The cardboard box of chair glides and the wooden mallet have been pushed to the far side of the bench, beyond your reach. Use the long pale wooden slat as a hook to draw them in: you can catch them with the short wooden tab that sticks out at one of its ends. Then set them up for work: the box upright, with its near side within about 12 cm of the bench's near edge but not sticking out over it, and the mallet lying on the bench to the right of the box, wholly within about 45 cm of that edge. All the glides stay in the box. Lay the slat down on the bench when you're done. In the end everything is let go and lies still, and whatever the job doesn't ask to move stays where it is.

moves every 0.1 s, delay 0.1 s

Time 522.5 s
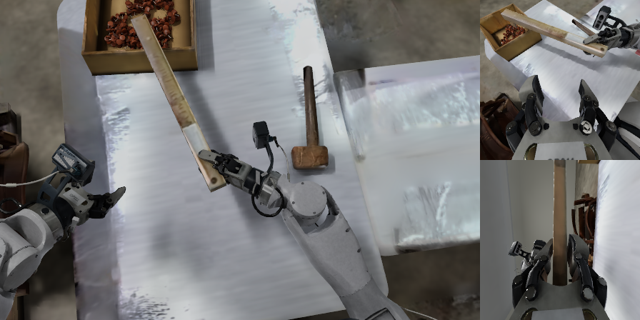C569 R478753352411502546502600500023e577773259 L440733331552550570580500441071e389695211

R489500507
R491500506
R491501507
R490501506
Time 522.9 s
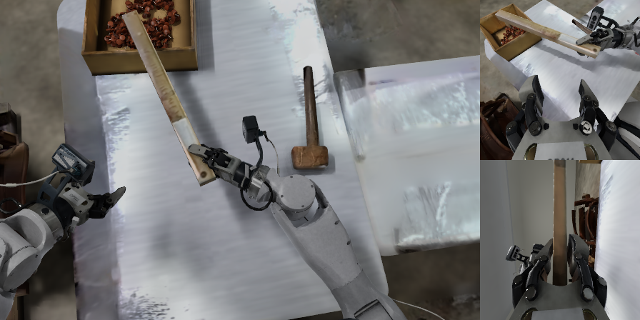C569 R473753355411502546502600500023e573771263 L440733331552550570580500441071e389695211

R492501505e490497503
R493501504
R494499504
R494500505
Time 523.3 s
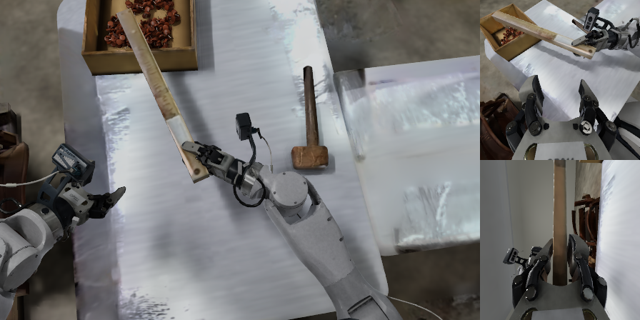C569 R469753356411502546503600500023e569769264 L440733331552550570580500441071e389695211

R494500505
R496500503
R498500501
hold
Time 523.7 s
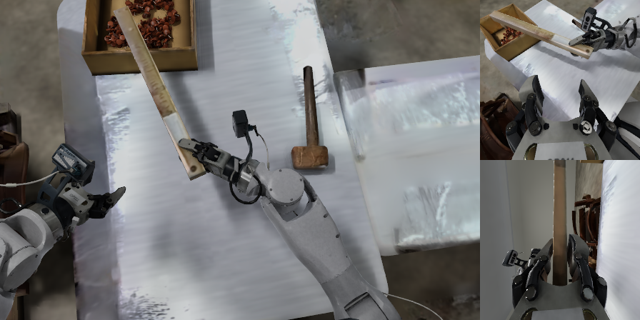C569 R468753358411502546502600500023e568768265 L440733331552550570580500441071e389695211

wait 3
R499515501499500499490
R499529502499500498490
R500538499497499497490
R501537496497499497490
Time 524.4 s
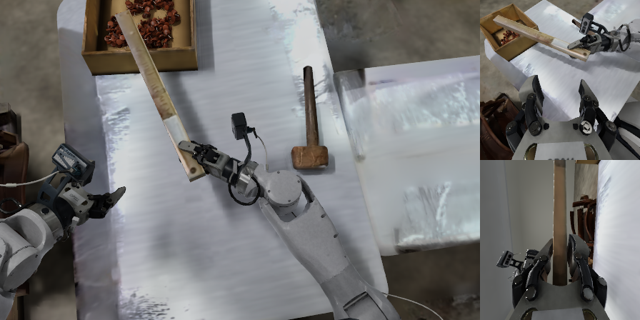C569 R467759358411503546504600500023e568769265 L440733331552550570580500441071e389695211

R505524486
R508512477
R512503470
R516501468
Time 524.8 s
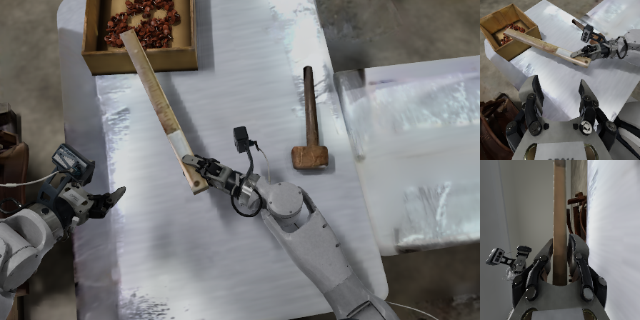C569 R469766352411506545506600498023e571772260 L440733331552550570580500441071e389695211

R519502468500499499490
R520504467499498499490
R521504468e517509470
R522504468499498500490e517508469
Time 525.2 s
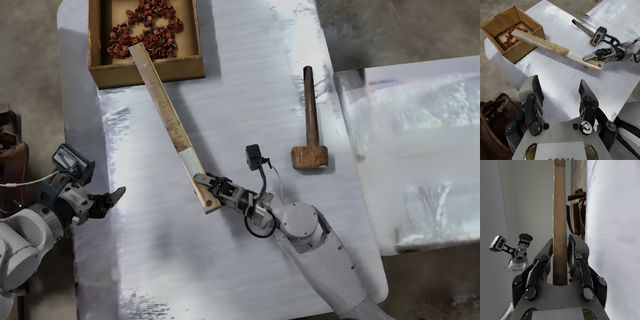C569 R477766341411506545506600499023e579776250 L440733331552550570580500441071e389695211

R522504468
R523505468499498500490
R522504468498497500490
R522505468498497499490
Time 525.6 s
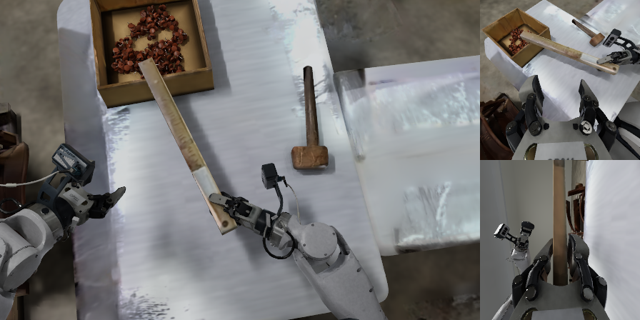C569 R486766329410505543506600499023e587778238 L440733331552550570580500441071e389695211

R522504468
R522505468499498499490
R522505468
R522505468499497500490
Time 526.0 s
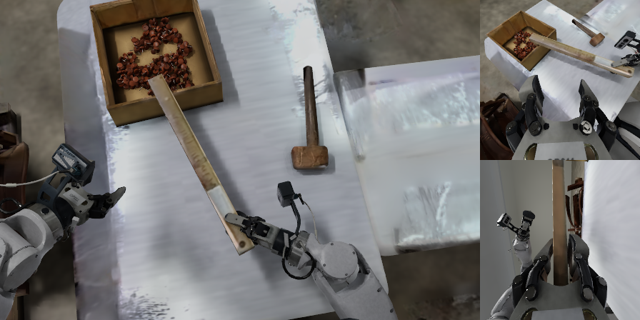C569 R494766318409506541506600500023e596777228 L440733331552550570580500441071e389695211

R521504467498497500490
R521504468498498499490e518490467
R521504467499498499490e517488466
R522505467499498499490
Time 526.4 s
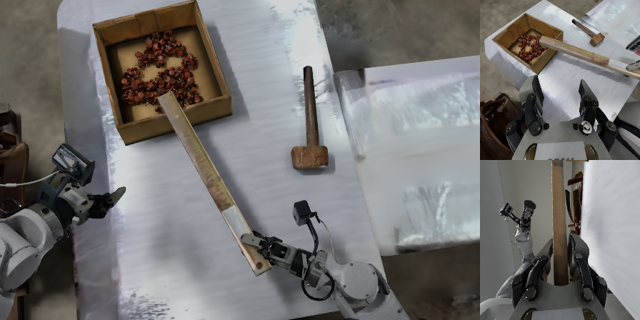C569 R503766306408505539506600500023e604774217 L440733331552550570580500441071e389695211

R522505468498497499490 L504505504499502501500
R522504468498497499490 L509511508498504502500
R522505467498498499490 L515516513497507503500
R522506467498498499490 L517519517497508504500
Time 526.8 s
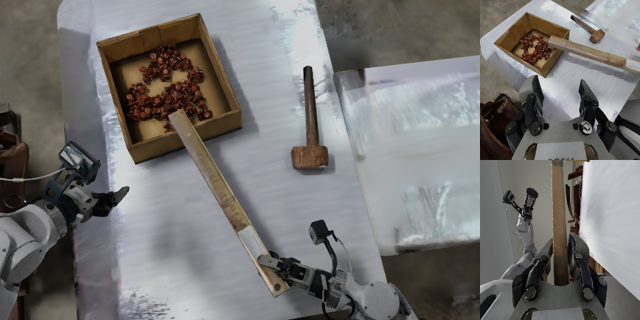C569 R512765295407505537506600500023e612767205 L442737333553553566578500438071e389698215

R522506467498497499490 L518520519497508504495
R522506467498497499490 L518521518497509504495
R510498484504498502490 L518521518497509503495
R499489501509499505490 L518521519497508503500
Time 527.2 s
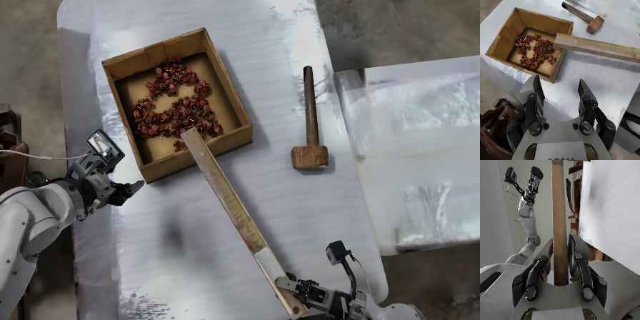C569 R520766284406504535505600502023e618758196 L449745339557559557570502428067e391706228

R499485515510502503490e489512507 L518521518496508504500
R504486521507503500490e492511509 L518521518496508504500
R509489525504504497490 L518521519497508504500
R511489526503505495490 L517521518497509504500
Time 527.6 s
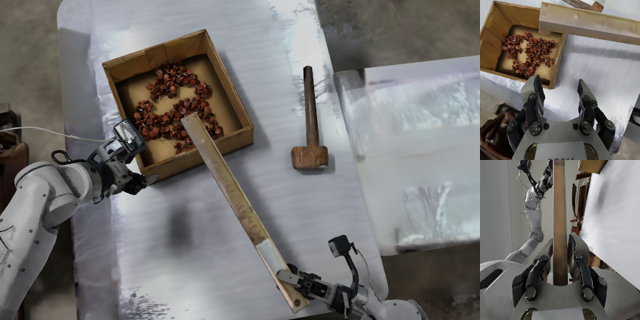C569 R521761290407498537503599512023e617761197 L455755346559566547561502420066e396712241

R511490524502505494490 L516519516497508504495
R510491520502504495490 L513516515497506503495
R508493516502503496490 L512513512497505503500
R505496509501501497490 L506507508499503502500
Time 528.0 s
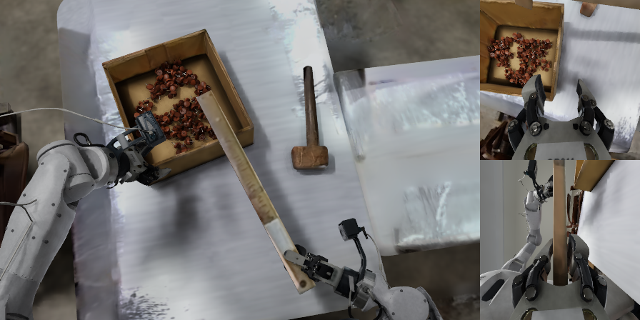C569 R524758299410503543510598514023e617763202 L461762352560571537552501414062e403716252

R504497507501501498490 L506505506500502501500
R504497508501501498490 L505506506499502501500
R504497508501501498490 L508507505499503501500
R503497507500502498490 L506505505499502501500
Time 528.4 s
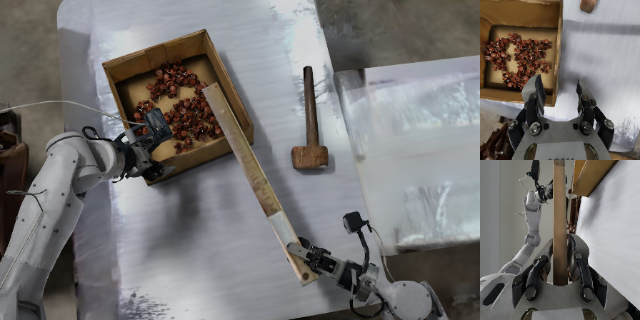C569 R526756302411505545513598516023e617764204 L463765354560572534549501413062e406717257

R503498506 L505505505499502501500
R503498506501501498490 L505504505499502501500
R503498506 L505505504499502501500
R503499505 L504504503
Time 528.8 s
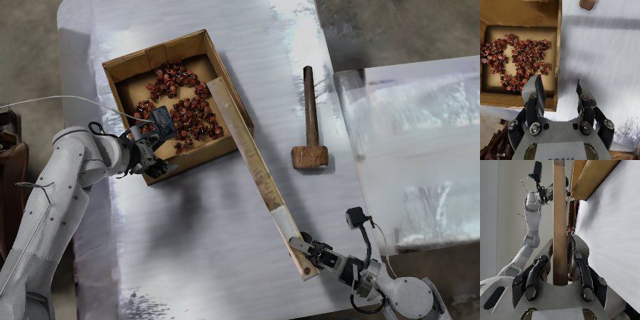C569 R527755305412506547516597516023e618764206 L464767356560574531546500411062e409717260

R502500503 L503502502
L502499501e500494503
L502499501e500494502
hold
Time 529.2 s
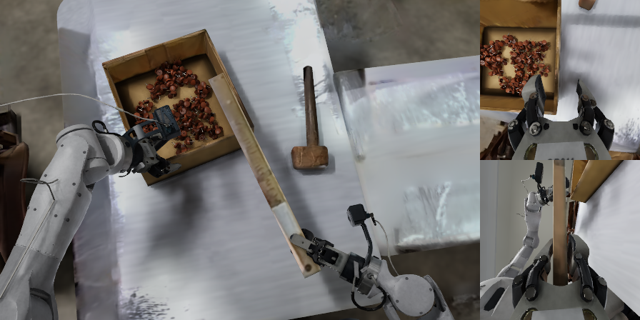C569 R527755306412507547516597517023e618765207 L465768356560574530546500411062e410717261

hold
hold
hold
hold
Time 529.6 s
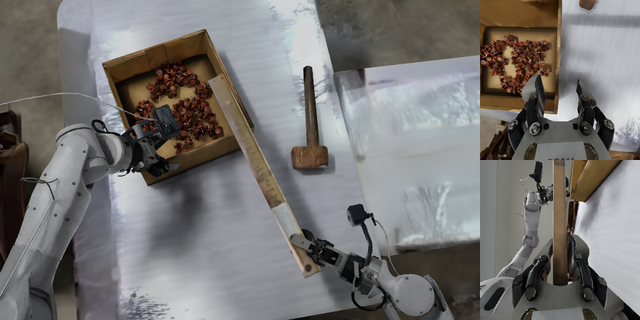C569 R527755306412507547516597516023e618765207 L465768357560574531546500411062e410716261

hold
hold
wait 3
R501501508502502496490 L498510505500504500500
R502501517503503493490 L497521509500507500500
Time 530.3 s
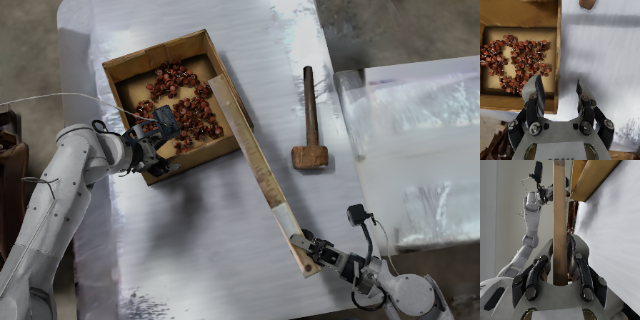C569 R528755307412508547517597516023e618765209 L465769357560574530544500410062e410716262

R502500528505504490490 L498529507499504500500
R503500534506504487490 L499531503
R502500537507504486490 L500529499499500500478
R501501537507504486490 L500525498499500500478
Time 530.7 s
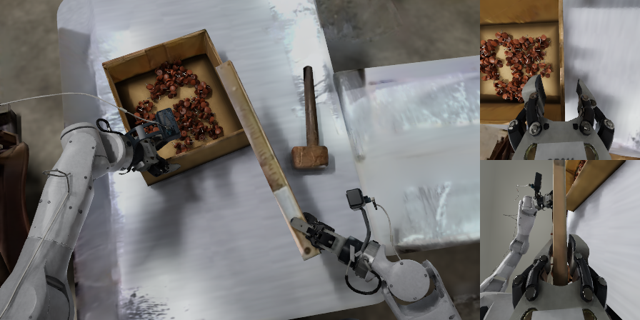C569 R529757317417519552534592520023e619767219 L464778360562574527540500408058e416719266

R500503537507504486490 L501515498499500500460e502498503
R500503537507503486490 L500509498499500500460e500494502
R499504537506503486490 L499503500500501501468
R498505536506503486490 L497502500500500501488
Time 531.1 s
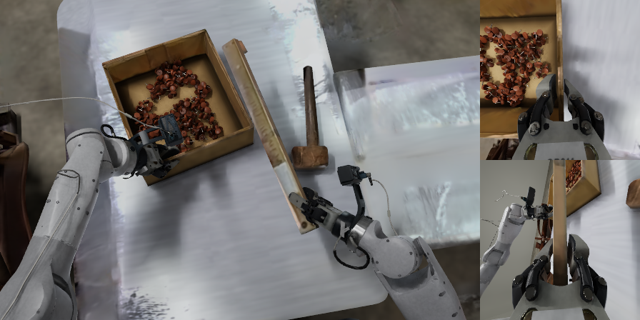C569 R529759332425530559552581526023e620767235 L465783359562574527540499408010e417720266

R496505535506502486490 L497501500500500501491
R495506536505502486490 L498501500500500501491
R495507536505502486490e488496537 L496501491500500501491e490492495
R494507536506501486490 L495501483500501501491e482490489
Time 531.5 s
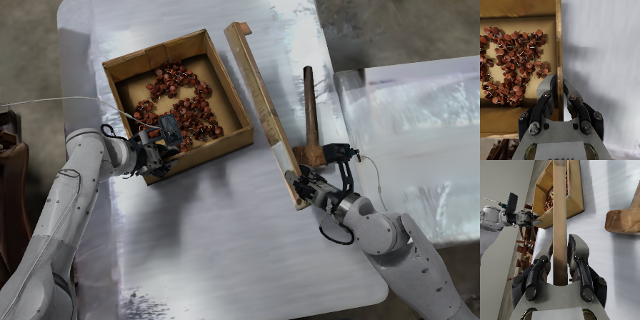C569 R528763346434540564569567529023e618765250 L465783359562574527540500408009e416719266

R491508534505501486490 L493502471500503501491
R491509534505501485490 L494501466500503500491
R490510533505501486490 L495501462499503500491
R490512533504501486490 L496501462499504500491
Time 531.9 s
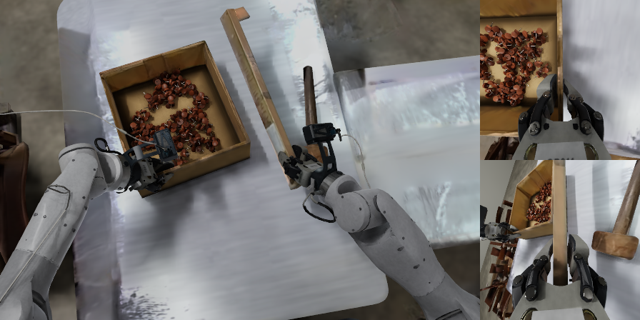C569 R525768360444548568581549532023e613762263 L462783349562574526538501408009e407716258

R490514532503500486490 L497502462499504500491
R489515532504500487490 L498502462499503499491
R488515531504500487490 L499502461e482488474
R487517530504500487490 L500502460500502500491e483487474
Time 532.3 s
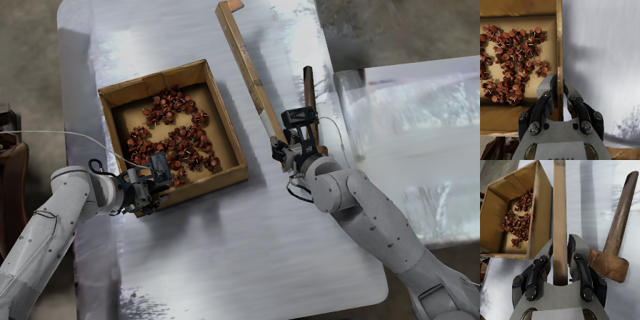C569 R522775372455555570589531533023e605758274 L460783335563574524535500406009e400714248

R487517529504500487490 L500502459
R487518528503500487490 L501502459499503500491
R487519527503499488490 L502502460
R487520526503499489490 L502502460
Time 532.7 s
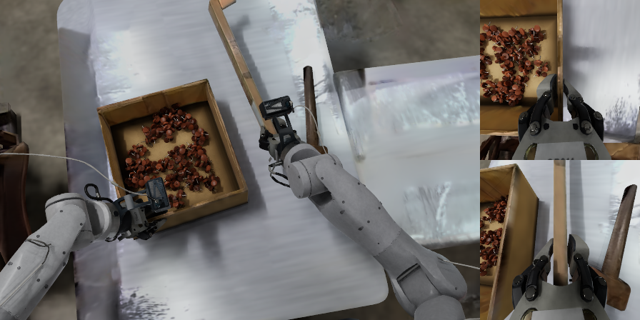C569 R517783383465559572593513535023e595754282 L460783321563574523534501406009e394709237

R490525523502499491490 L503502460
R491527520501499494490 L503502460
R495526515501500496490 L504502460
R497524511501500497490 L505502460
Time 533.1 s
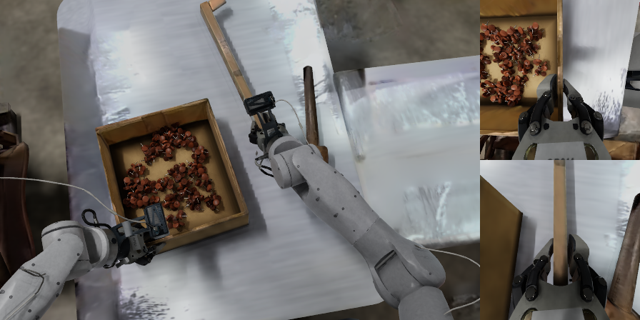C569 R513793391470562573593503537023e585751286 L460783307563574523533501406009e391705227

R498514506 L505502459
R499505503 L505502458
R499499501501500499534 L504502459
R499499501500500499534 L504501459
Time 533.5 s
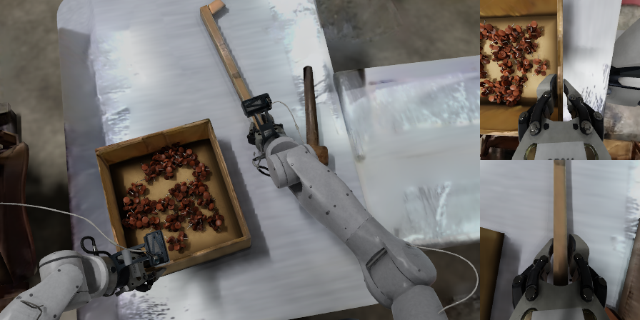C569 R512799393471562573593501537025e581751286 L461783293563574523533501406009e389700216

R499498500500500500528 L504502460498502500491
R499498500500500500509e497503498 L505502461498504500491
R500486499 L505501465499511499491
R499475497 L505501468498517499491
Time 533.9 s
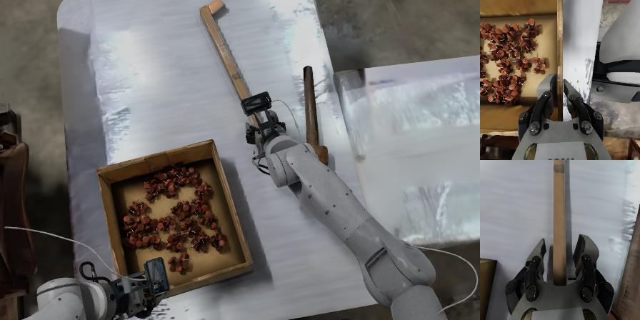C569 R512797393471562573593500537054e581751286 L462783280564574520529502404009e389696208

R506466498499502500500 L503501480498511500491
R514464497498504499500 L502501490499503500491
R511476499 L501501494
R517489499498504499507 L501501495499501500533
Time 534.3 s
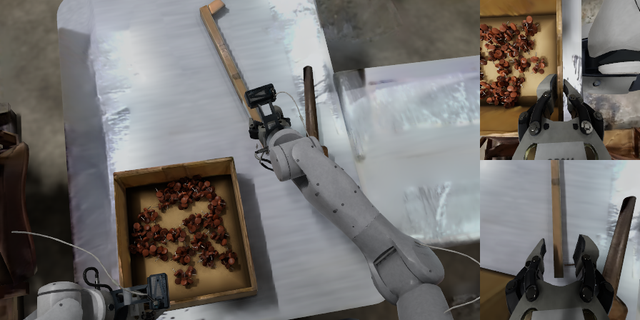C569 R515786391473564572594501534054e585749288 L463784274566574512518501402009e390695207

R528499496494508499507 L502500496499501500533
R535498497493510499508 L502499497500500500527
R532497496493509499505 L501497498500500500508
R533497496493509498507 L500484498
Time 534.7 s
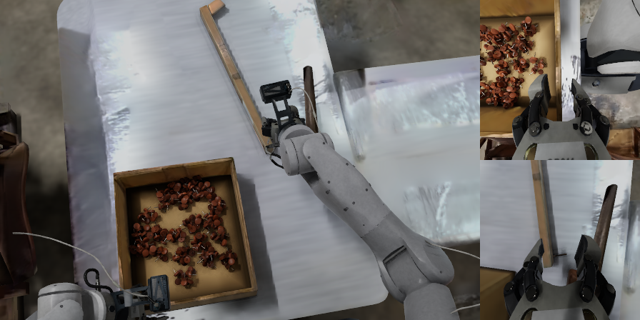C569 R526785390482570569597502524062e589748288 L463783273566574512517500402040e390694206

R533497496492509498505 L500471499
R529497497494508499506 L497464502
R525497498495507499500 L493463502
R521499498495506499500 L491465502
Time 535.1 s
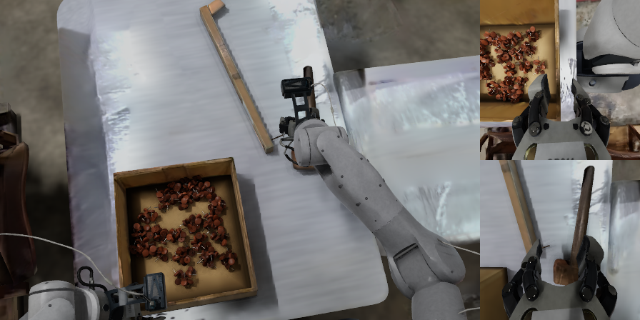C569 R538784388491577563599502512069e593746289 L462773272566574511518499402041e391691202

R514498500497504499500 L493477502
R512499499498503499505 L492483502
R512500498498503499505e501501499 L491483501
R512500499498504499500 L490484502
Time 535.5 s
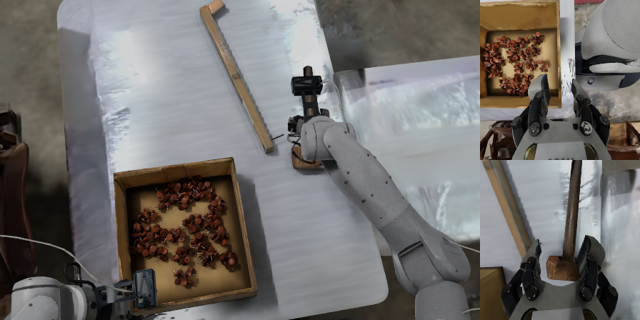C569 R543783388495580560600501507073e595744289 L459763273566574511517499401041e392688197

R508501499498503500500 L491487502e503489496
R506501499 L493490501e502489498
R506500499499502500500 L495493499
R506500499 L496493499
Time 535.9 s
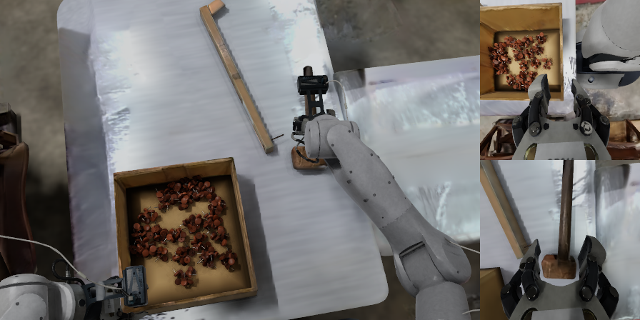C569 R546784387497581558600500504075e595744289 L456758273566574512517500402041e393685195

R505499499498502500500 L496493500
R505499500 L495494500
R505499500 L495493500
R504501500 L497496500
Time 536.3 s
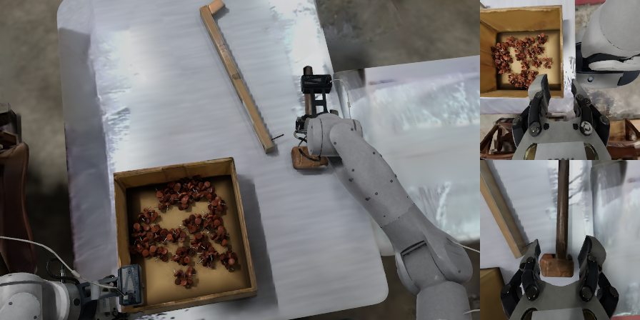C569 R548783387498582557600501502075e596744290 L455756273566574512517500402041e393683194

R503501500
hold
hold
hold
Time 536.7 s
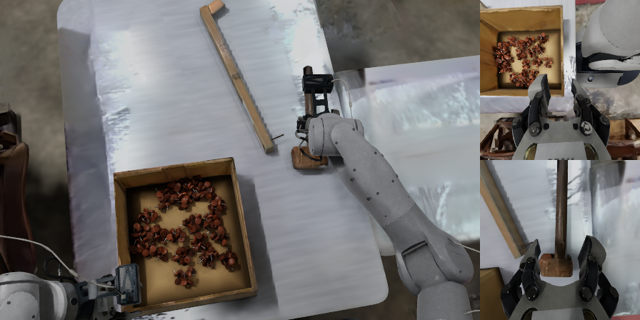C569 R549783387498582557600501502075e596744289 L454755273566574512517500402041e394682194

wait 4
R500511503
R499522506
R498529503
R498529501
R498525499499500500483
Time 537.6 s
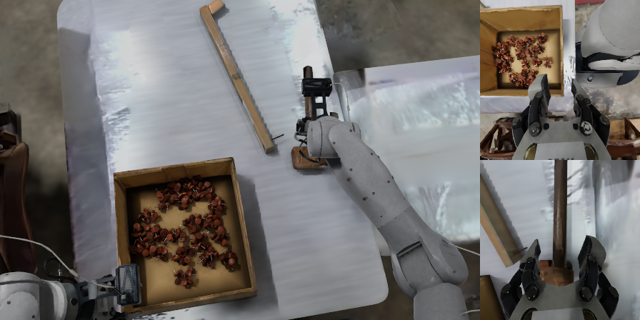C569 R549791389499582557600500501075e594746289 L454755273566574512517500402041e394681194

R498522499499500500483
R497513500500500500460
R498506499500500500460
R497501500500500500460
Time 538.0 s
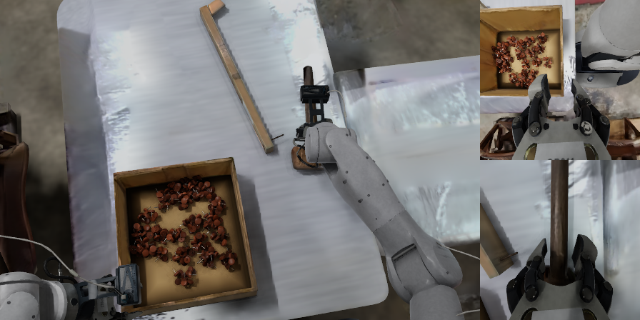C569 R549799389499583556600500501042e592748287 L454755273566574512517500402041e394681194

R498500500500500500466
R498500500500500500466
R499500500500500500466
R499487497
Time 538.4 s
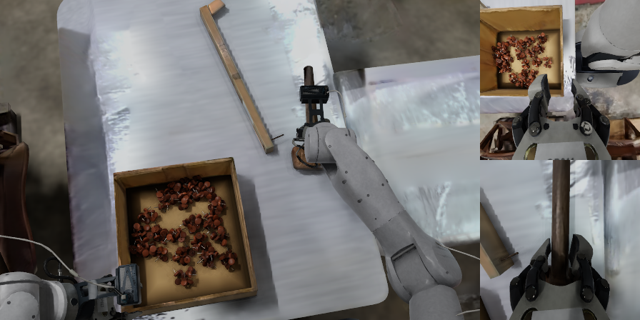C569 R549799389499583556600500501035e593748287 L454755273566574512517500402041e394681194

R500474493
R502468485
R503470478503498500490
R502483471502497500490
